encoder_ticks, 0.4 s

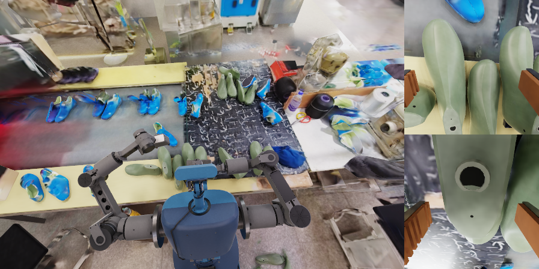R joints 42 110 -72 -97 -95 95, 341 -20 96, 34 -8 -94, 7 100 -6, 58. L joints -56 65 -85 -103 88 -68, 453 208 188, 29 -13 -95, 9 -98 17, 68. Camera -81 -20 1138, 53 -2 -85, -8 -100 -3
2521,3303,1233,949,972,3129,58,1409,2789,1087,878,3055,1277,68

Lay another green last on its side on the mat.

2451,3298,1242,878,972,3116,52,1409,2789,1087,878,3055,1277,68
